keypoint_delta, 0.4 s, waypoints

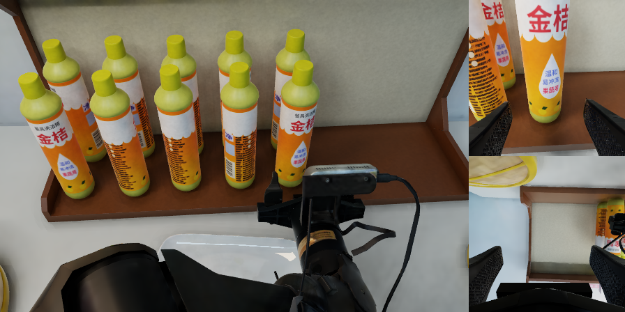R 322 402 160, -2 28 96, -100 3 -3, 99. L 94 454 381, -5 22 97, 100 1 5, 70. Camera 550, -1 72 69, 100 1 0

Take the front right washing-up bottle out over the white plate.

L492500573498503499507502500
